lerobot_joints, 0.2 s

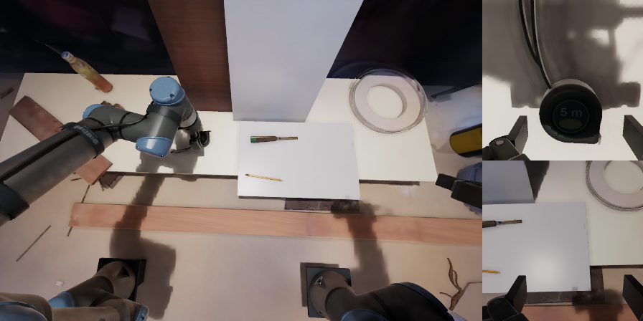R joints -73 -55 -111 -78 83 15, 372 -464 416, 46 0 -89, -2 -100 -1, 87. L joints -104 -119 -96 -56 90 -113, 578 119 51, 0 0 -100, 99 15 0, 87. Camera 327 -76 724, 22 2 -98, 3 -100 -2
{"right_j1.pos": -73.4, "right_j2.pos": -54.8, "right_j3.pos": -111.2, "right_j4.pos": -77.7, "right_j5.pos": 82.6, "right_j6.pos": 15.0, "right_grip.pos": 100, "left_j1.pos": -104.0, "left_j2.pos": -118.6, "left_j3.pos": -95.8, "left_j4.pos": -55.8, "left_j5.pos": 90.0, "left_j6.pos": -113.4, "left_grip.pos": 100}

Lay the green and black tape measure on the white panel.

{"right_j1.pos": -73.4, "right_j2.pos": -54.8, "right_j3.pos": -111.2, "right_j4.pos": -77.7, "right_j5.pos": 82.6, "right_j6.pos": 15.0, "right_grip.pos": 100, "left_j1.pos": -104.0, "left_j2.pos": -119.0, "left_j3.pos": -96.4, "left_j4.pos": -54.8, "left_j5.pos": 90.1, "left_j6.pos": -113.3, "left_grip.pos": 100}
